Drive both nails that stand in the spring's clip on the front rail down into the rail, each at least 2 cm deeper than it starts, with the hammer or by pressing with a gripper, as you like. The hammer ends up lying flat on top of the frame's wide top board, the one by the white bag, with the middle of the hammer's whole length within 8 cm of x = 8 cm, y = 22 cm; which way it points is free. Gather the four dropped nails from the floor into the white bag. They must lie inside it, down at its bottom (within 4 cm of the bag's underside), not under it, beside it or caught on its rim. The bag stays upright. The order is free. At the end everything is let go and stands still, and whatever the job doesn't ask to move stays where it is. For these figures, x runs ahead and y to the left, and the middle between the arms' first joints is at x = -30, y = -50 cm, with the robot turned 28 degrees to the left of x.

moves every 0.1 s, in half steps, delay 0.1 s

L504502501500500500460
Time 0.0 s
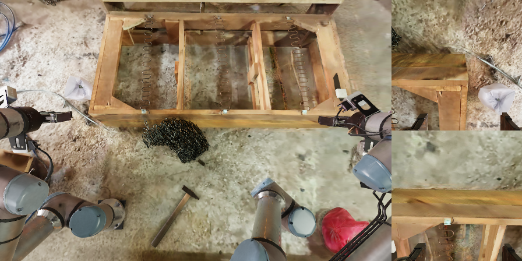C574 R622661306498589545400498499088 L379657305501588548400501500087

L506502502500500500460
L525508510497500500460
L543514517494500501490
L578528531487500500460
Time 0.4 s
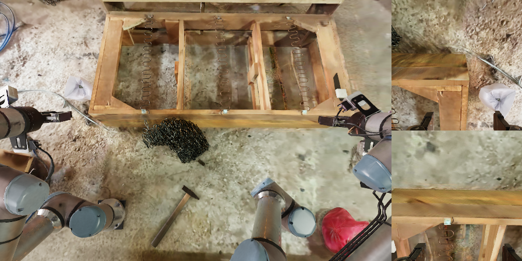C574 R622661306498589545400498499088 L380657306501588548400501500065

L610538542482500500460
L641548555473500501470
L665558561466500500470
L680566568460500501480
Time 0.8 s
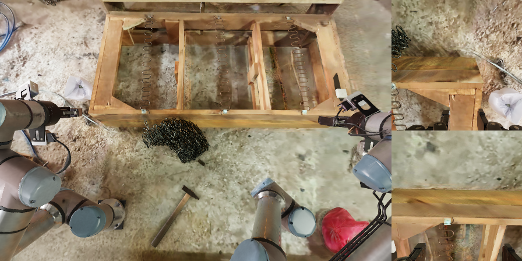C574 R622661306498589545400498499088 L392662310501591541400501500029

L688572570457500501500
L690584569455500501500
L688592568455500501500
L674602563455500501500
